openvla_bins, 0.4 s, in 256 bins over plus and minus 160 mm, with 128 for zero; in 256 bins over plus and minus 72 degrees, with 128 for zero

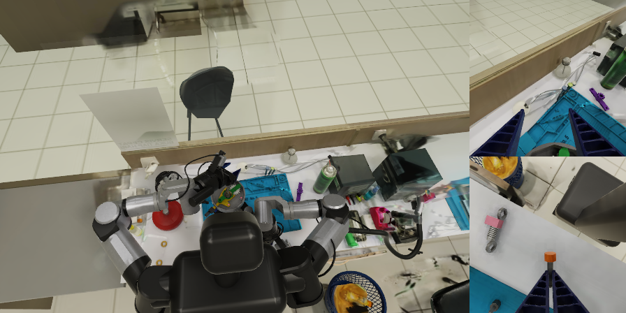R 165 413 1224, 25 71 66, -78 55 -30, 6. L -2 44 1146, 60 -38 71, 78 45 -42, 55. Camera 1323, -2 -51 -86

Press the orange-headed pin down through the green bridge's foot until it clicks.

140 124 127 123 136 131 0 128 128 128 128 128 128 133
